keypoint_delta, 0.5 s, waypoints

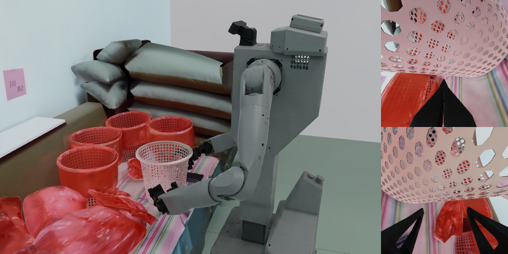R -84 884 1814, -83 24 -51, -41 -88 24, 89. L -178 906 1544, -31 21 93, 43 90 -7, 0. Camera 1016, 0 34 94, 100 0 0

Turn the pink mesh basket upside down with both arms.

R492501477499499500500499501 L509498521494500498494499497
